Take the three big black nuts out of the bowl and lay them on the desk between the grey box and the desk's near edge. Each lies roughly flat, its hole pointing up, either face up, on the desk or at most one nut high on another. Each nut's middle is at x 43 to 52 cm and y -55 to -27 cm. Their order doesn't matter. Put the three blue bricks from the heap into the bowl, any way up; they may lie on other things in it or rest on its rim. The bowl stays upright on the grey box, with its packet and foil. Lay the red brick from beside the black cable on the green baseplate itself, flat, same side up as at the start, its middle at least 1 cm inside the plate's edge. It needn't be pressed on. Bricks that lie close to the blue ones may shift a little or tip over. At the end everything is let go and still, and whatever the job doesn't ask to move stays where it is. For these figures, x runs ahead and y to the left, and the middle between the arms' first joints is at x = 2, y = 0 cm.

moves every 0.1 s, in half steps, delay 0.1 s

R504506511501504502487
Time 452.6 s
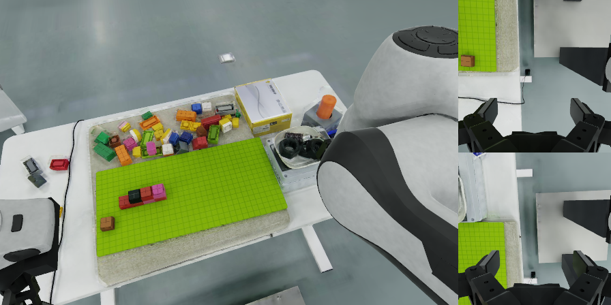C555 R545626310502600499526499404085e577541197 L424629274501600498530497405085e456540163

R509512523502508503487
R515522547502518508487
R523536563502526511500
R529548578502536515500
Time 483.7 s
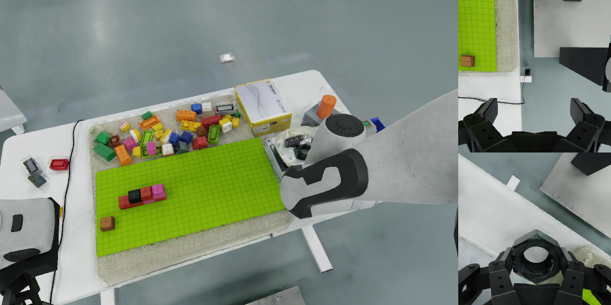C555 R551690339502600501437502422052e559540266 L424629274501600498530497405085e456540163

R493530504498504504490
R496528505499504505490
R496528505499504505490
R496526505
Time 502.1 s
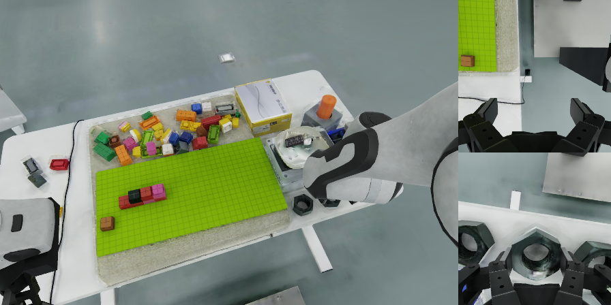C555 R571695345502600500410502456052e562544273 L424629274501600498530497405085e456540163

R502520511
R503518510
R503518510
R503518510
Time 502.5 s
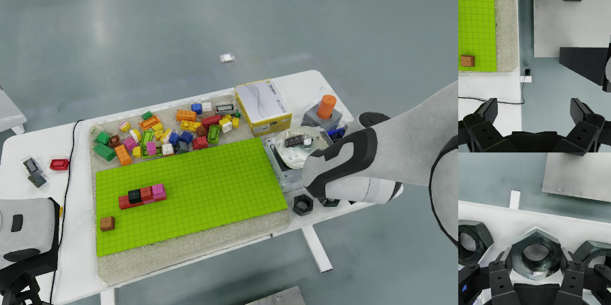C555 R571696346501600500410501456052e562545274 L424629274501600498530497405085e456540163

R504514507
R500508504
hold
R497498499
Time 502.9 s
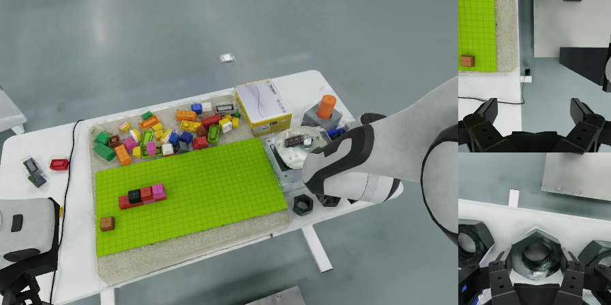C555 R571698347500600500410500456052e563546276 L424629274501600498530497405085e456540163

R498498497
R500498496
R500498496
R500498496
R500498496
R500498496
R500498496
R500498496
R500498496500498500514 L494506510500500500475
R500498496500498500513 L488510519500502500475
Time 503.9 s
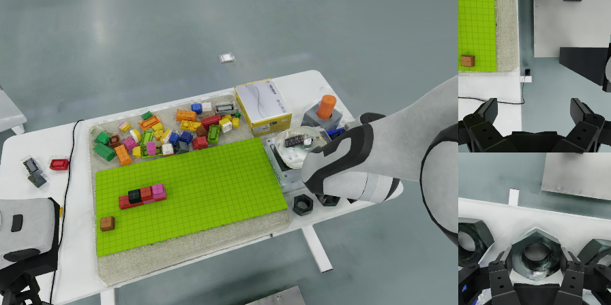C555 R571698347500600500410500456052e563546276 L424629274501600498530497405084e456540164

R500484496500500500513 L476520539500502500477
R498472497500500500510 L464530558500504500492
R499448498 L452540574
R500430496 L445544585498506501500
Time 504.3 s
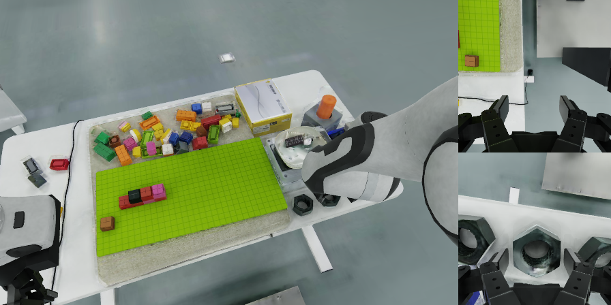C555 R571695348499600501410500456066e563545274 L422631278501600500529499404060e455538168

R499410494496498498484 L440544588498508501500
R500400493496494498484 L439542586497508502500
R499412491495494496485 L447532572497506502500
R499412491497494495500 L448530569498506504500
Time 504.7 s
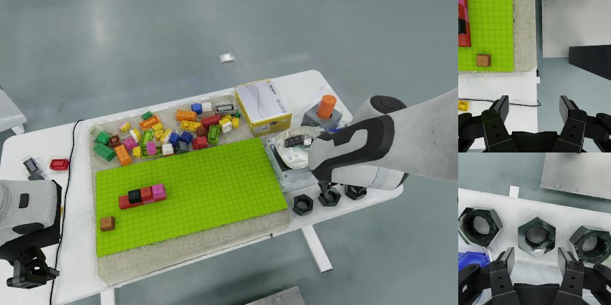C555 R570684349498600501411498454051e564541267 L417637287502600500528499404060e451535179

R502412492497494495500 L446528570499508503500
R502424492496494493500 L451524563499508503500
R492422498496492493500 L445530569499508503500
R482420506496492493500 L443534577500508504500
